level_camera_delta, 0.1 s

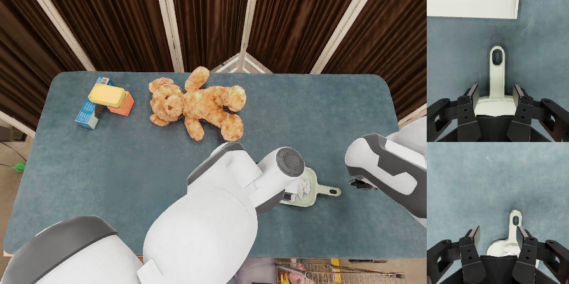R 437 735 191, -2 100 0, -18 -1 -98, 52. L 131 832 162, -12 99 2, -18 0 -98, 48. Camera 863, 0 93 37, 100 0 0

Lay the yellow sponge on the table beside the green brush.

R500499501500500500501 L501496500500500500499
